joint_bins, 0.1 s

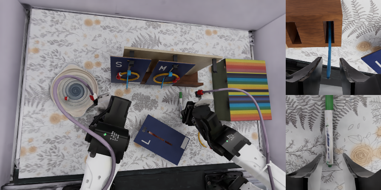R joints 37 100 61 -23 20 32, 326 -106 52, 57 -1 -82, 1 -100 2, 27. L joints -17 92 72 -68 -1 -36, 243 213 114, 5 1 -100, 34 -94 1, 25. Camera 315 218 702, 12 -19 -97, -1 -98 19

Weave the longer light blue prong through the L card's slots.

128 128 128 128 128 128 76 128 128 128 128 128 128 72
